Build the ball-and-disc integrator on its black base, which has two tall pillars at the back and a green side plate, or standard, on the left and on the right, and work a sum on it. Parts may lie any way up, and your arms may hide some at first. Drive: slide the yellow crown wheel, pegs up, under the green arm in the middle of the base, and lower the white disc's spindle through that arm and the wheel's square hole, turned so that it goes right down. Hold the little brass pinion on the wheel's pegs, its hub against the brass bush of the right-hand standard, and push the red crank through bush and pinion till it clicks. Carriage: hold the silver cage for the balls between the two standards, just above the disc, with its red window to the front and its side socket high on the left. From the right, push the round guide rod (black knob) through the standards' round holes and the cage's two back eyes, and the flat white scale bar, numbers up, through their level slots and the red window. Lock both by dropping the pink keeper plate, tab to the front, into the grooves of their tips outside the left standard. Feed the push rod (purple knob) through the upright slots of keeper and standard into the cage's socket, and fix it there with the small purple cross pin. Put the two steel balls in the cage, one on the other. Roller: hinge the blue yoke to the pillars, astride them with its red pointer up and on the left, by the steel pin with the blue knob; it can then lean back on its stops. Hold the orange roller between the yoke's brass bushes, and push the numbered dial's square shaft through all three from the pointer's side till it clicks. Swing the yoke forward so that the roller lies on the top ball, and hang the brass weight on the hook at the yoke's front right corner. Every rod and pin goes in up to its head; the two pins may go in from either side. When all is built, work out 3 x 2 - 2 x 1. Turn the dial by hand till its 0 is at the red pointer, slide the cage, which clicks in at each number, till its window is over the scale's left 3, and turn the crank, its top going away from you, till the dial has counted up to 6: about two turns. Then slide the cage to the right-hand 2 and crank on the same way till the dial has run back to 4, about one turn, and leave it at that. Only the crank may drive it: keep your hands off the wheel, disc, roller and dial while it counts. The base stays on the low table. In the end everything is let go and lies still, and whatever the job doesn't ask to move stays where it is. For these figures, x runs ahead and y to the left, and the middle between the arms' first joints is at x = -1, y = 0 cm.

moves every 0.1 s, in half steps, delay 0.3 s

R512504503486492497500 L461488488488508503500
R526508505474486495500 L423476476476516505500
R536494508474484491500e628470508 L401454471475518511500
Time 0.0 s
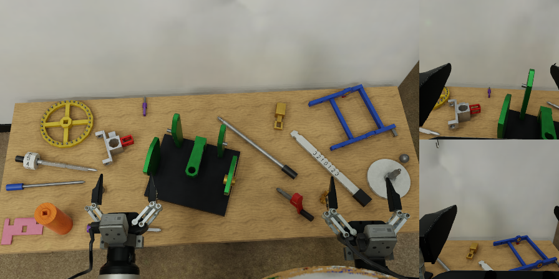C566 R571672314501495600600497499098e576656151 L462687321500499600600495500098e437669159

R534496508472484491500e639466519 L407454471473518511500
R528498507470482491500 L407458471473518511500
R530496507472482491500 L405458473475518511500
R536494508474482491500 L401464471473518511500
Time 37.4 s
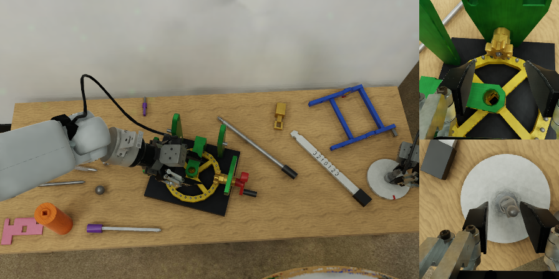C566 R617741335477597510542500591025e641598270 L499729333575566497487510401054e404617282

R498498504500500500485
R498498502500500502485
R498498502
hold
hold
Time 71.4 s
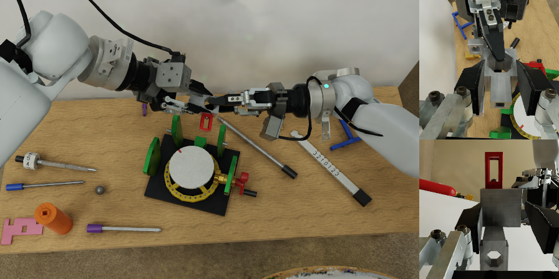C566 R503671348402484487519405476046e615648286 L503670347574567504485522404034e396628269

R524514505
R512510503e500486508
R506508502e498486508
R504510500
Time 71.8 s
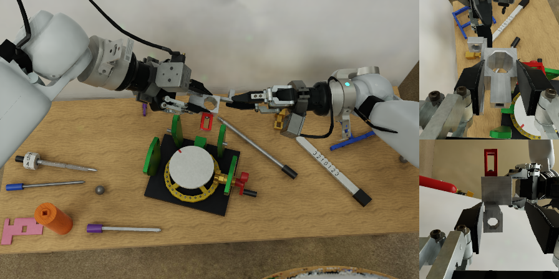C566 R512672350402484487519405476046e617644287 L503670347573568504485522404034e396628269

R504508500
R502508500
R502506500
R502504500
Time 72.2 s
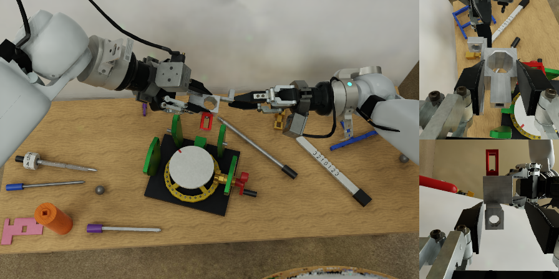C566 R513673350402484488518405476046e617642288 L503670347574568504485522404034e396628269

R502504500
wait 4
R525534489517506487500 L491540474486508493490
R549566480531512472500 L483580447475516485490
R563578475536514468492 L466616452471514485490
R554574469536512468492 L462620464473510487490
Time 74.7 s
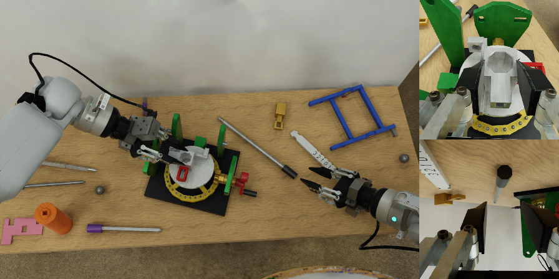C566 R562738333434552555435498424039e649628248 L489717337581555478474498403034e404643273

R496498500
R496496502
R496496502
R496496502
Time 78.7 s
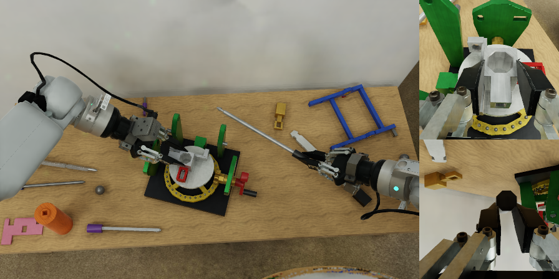C566 R557724343426552543446491416017e648627252 L489717337581555477474498403034e404642274

R567490449490476508490
R563506435492478506490e503510486
R550526426492482504490e503514484
R537532432494488504490
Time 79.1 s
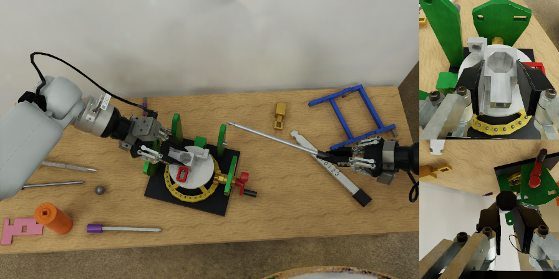C566 R570716337416549522465481408017e649625251 L489717337581555477474498403034e404642274

R514530453496492502490
R501528474496496500490
R491516490
R488510495
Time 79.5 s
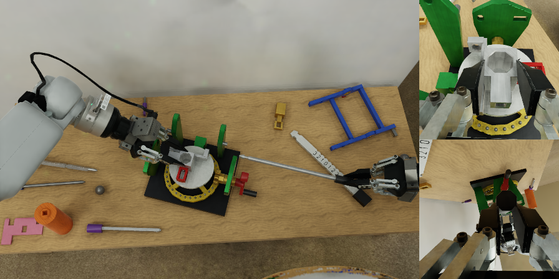C566 R578720324412548509477475406017e649626249 L489717337581555477474498403034e404642274

R494504498
R498502498
hold
hold
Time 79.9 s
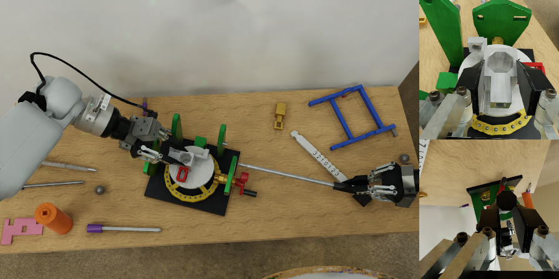C566 R577723322412548508478474406017e649628250 L489717337581555477474498403034e404642274

R496500496
R496500496
R498500496
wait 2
R492498500 L498506500502500502490
R484498501500500502490 L498514502
R480498505 L500510498
R480500507 L502506498
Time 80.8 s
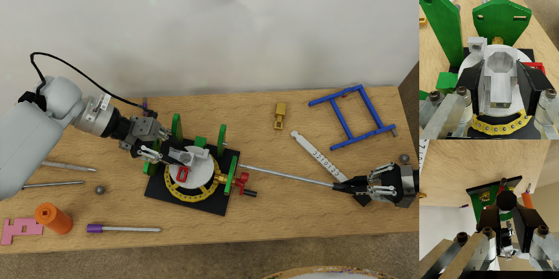C566 R577724322412548507478474406017e649628250 L489717337581555478475498403034e404642273

R474498509 L504504496e502488508
R467494510 L504504496e502484510
R465492510
R465490510
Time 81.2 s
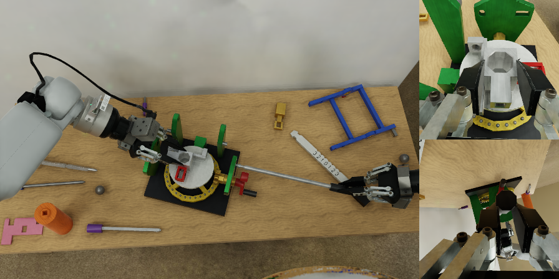C566 R576725322413548507478474406018e649628251 L488718338581555479475499403034e404641274

R465490510
R463490510
R464490508
R464488508 Le502484510
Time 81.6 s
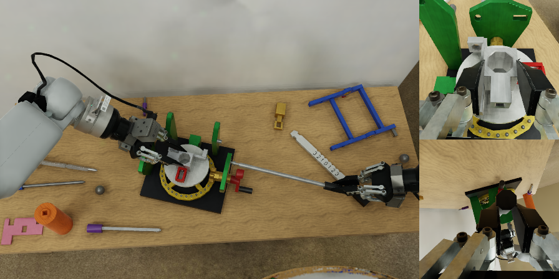C566 R572725323413549508477474406018e648629251 L488718338580556478474499403034e404640275

R464488508 Le502482510
R463488510
R464488508
R466488508
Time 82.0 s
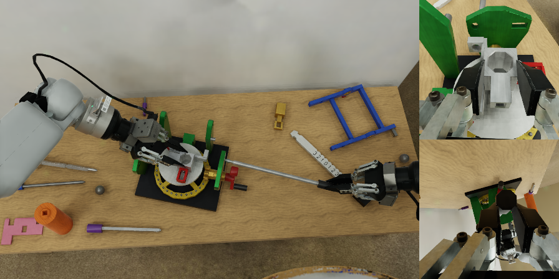C566 R569725324413549508477474406018e648629252 L488718337580555478475499403034e404639275

R470488507
R470488507
R470488507
R470488507 Le502484508
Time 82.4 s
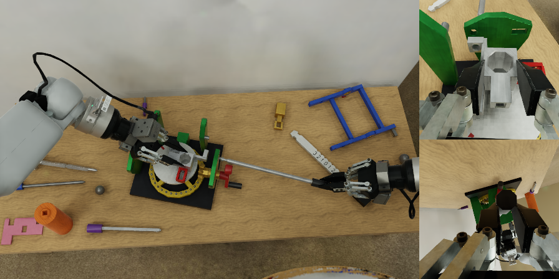C566 R565725325413549508477474406018e647630253 L488719337580556478474499403034e404638276

R474488507 Le502486508
R480488505
R482488505
R482488503
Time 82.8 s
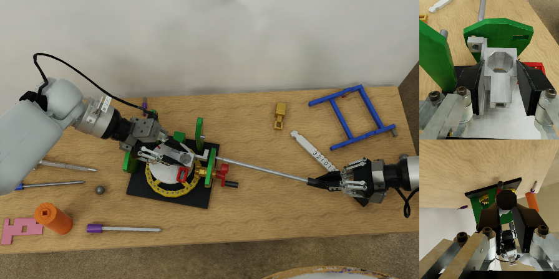C566 R563725325413549508477474406018e647630254 L488718338580556478474499403034e404637276

R482488503
R484488503
R484488503
R484488503
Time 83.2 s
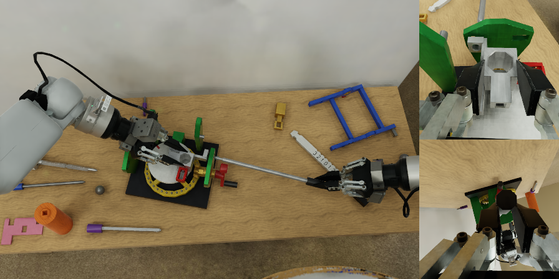C566 R563725325413549508477474406017e647630254 L488719337580556478474499403034e404636276

R484488503
R484488503
R484488503
R487488511502496502490 L492500502
R489488517502494500490 L486500505
R493488524502492500490 L480500507
R493488524500492500490 L480500507500496502490
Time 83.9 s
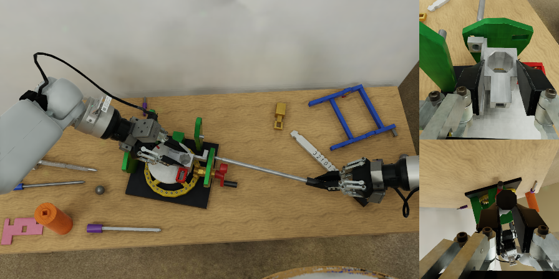C566 R563725325413549507477474406017e647630255 L488719337580556478474499403034e404636276

R495490526500494500490 L480498507
R497490526502494500490 L478498505
R487490521 L486500503
R477490517 L490500504
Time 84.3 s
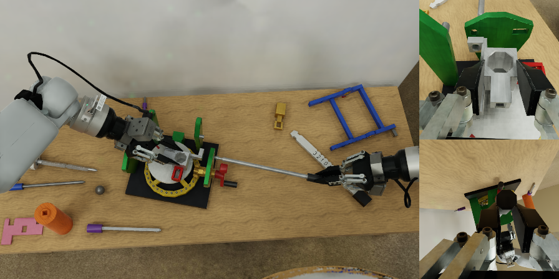C566 R564725328413550503481473405017e645632258 L485719338580556479475499403034e404636276

R471490515 L492498502e496484502
R465488514 L492500502500498500490e496484504
R463488512 L490504502
R463488510 L492502500
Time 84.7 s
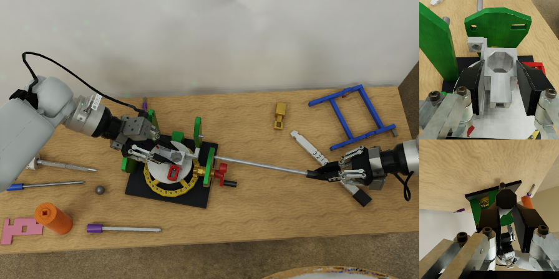C566 R563725330414551501483473405018e644632260 L483718339580556479475499403034e404635276

R463486510 L492500502
R464486508 L490500502
R462486508 L490500502
R464486508 L492500502500498500490
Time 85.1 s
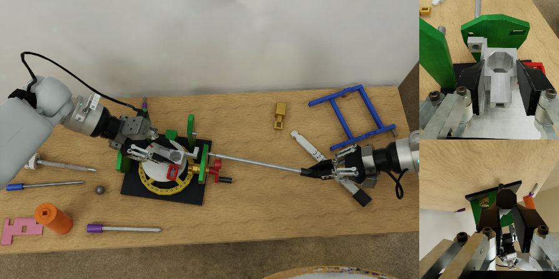C566 R560725331414551502482473405018e643633261 L483718339580556479476499403034e404634277

R462486508 L492500502
R462486508 L492500502e498486502
R460486508 L494500502e498486504
R458484508 L496500500
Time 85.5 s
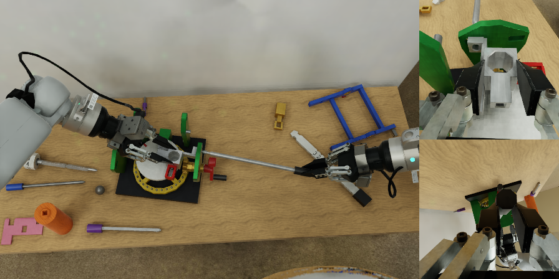C566 R556726332414551502482473405018e642634262 L482718339580556480476499403034e404633277

R458482508 L500500498
R454482508 L502500496
R450480508502498506490 L504498496500500498490
R448478507502498506490 L506498496
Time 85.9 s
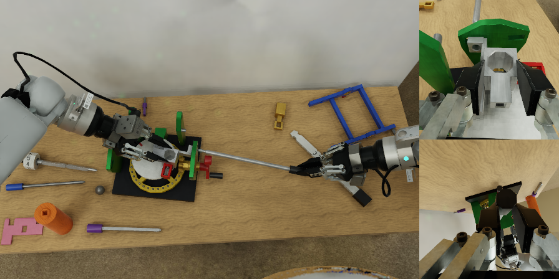C566 R554726333415552502482473405018e641634263 L479719340580557481478499403034e403632277

R446478507504496506490 L510498494
R446476507504496506490 L512496493
R442474507504496508490 L514496491
R440472507504496508490 L516496491e502492506
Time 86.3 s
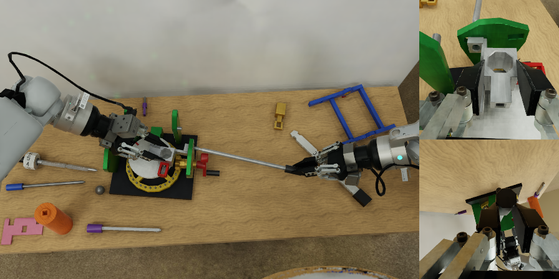C566 R551727334415553502480473406018e641635264 L477719341580557482479499402034e403632277

R500500500500500500490 L500500500500500500490
R500500500 L500500500
R496496502 L506500498
R496498502 L506498498
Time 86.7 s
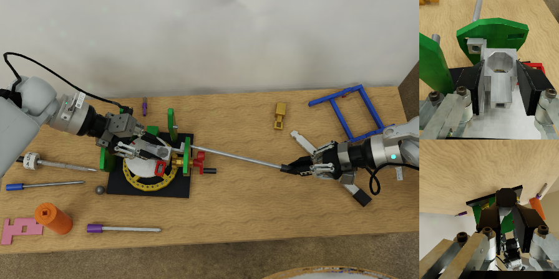C566 R549728334416554503480473406018e640635265 L475719342580558483480499402034e402631277

R496498502 L506498496
R496498504 L506498496
R508498502 L496498498
R518498503 L486496499500500498490
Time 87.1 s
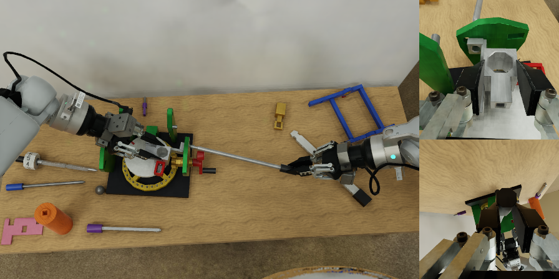C566 R548728334416554502481474406018e640635265 L475719342580558483480499402034e403630277

R523494519500492496490 L470496503498494496490
R522490537500488492490 L458498508498488496490
R512488539502494494490 L462504506500490498490
R512492533500494496490 L472504505500492498490
R515496527498492496490 L478500505498492498490
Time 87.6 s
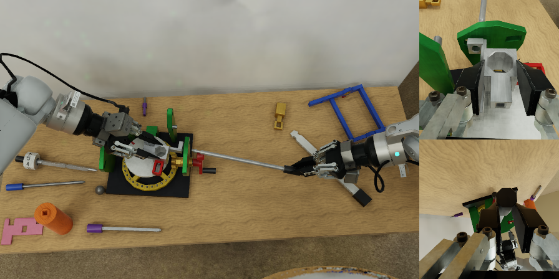C566 R551726336417555497486473405018e638635268 L471718342582555485483499402034e402631276

R510492535502494496490 L474502505498492498490
R511494525 L476502505498494500490
R509496518500498496490 L482502503500496500490
R509496516500496496490 L484500503500496498490
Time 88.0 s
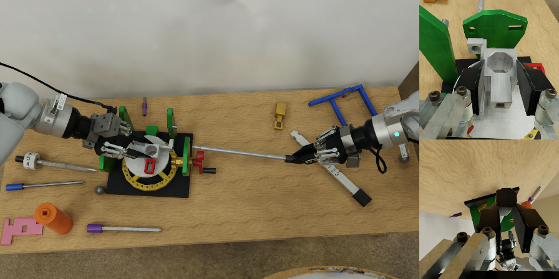C566 R552725340418557493490473404018e635636273 L468718343583554488487499401034e400631274

R507494520500496498490 L480502503500494498490
R509496518500496498490 L480504501
R509498516 L484502501498496500490
R507498514500498498490 L488500503
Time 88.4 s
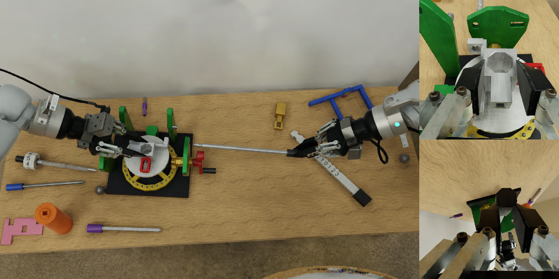C566 R553724343419558490493474404018e633635276 L465718344584553490489499401034e400632273

R506498508 L490502502
R504498506 L494502502
R506500502
R506500502
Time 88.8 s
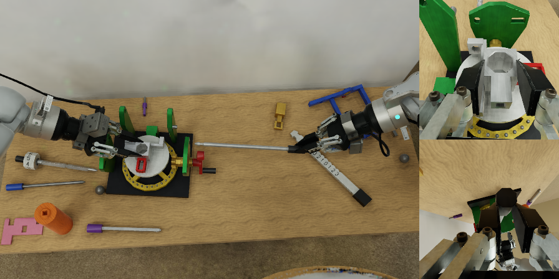C566 R553724346420559488495473404018e630636279 L463718344585553491491498400034e399632273

R506500502
R504500502
hold
hold
hold
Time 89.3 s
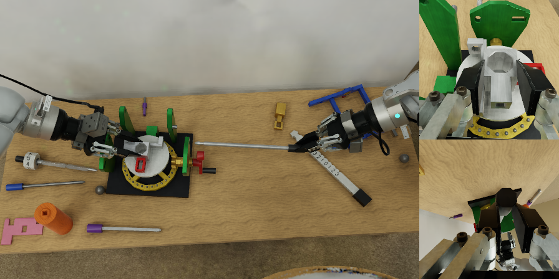C566 R554724346420559488495474404018e630636279 L463718344585553492491498400034e399632272

R496500502 L498502500500498500490
R488500501
R488500499 L498502498
R482500499500500498490
R480502499
R482498499
R482500499
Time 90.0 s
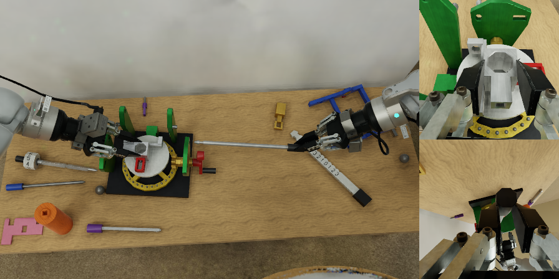C566 R553724347421560489494474404018e630636279 L462718344585553492492498400034e399632272

R482500499
R482500497
R482500499
R480500499
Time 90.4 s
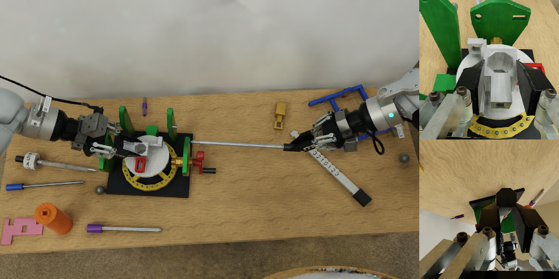C566 R551724347421560489494474404018e630636280 L462718344585553492492498400034e399632272

R482498499
R484498501
R482498501
R482498501
